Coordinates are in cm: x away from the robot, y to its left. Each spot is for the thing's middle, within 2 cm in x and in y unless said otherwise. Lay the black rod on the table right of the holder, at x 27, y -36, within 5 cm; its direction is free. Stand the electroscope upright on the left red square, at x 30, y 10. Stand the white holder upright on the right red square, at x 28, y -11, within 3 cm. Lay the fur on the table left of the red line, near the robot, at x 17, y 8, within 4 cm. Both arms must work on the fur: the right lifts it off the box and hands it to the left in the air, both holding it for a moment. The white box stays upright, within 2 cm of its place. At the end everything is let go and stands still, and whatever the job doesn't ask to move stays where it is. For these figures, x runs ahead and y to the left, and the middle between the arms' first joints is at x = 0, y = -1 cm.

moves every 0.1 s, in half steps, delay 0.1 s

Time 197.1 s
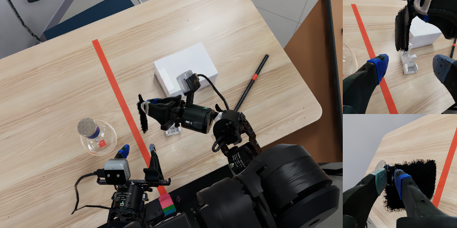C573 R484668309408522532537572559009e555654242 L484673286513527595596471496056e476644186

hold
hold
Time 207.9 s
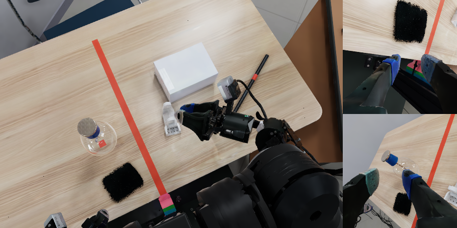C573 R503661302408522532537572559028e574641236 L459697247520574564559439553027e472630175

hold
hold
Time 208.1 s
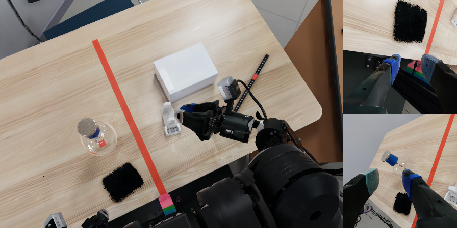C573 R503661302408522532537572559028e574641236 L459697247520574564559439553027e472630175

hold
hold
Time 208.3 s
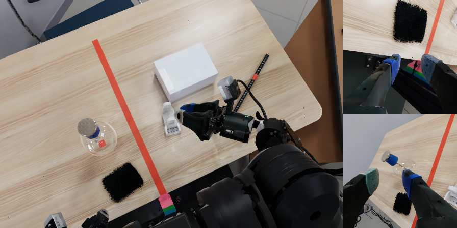C573 R503661302408522532537572559028e574641236 L459697247520574564559439553027e472630175

hold
hold
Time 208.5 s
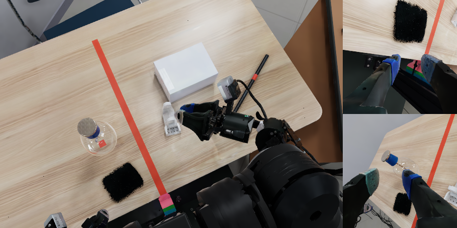C573 R503661302408522532537572559028e574641236 L459697247520574564559439553027e472630175

done
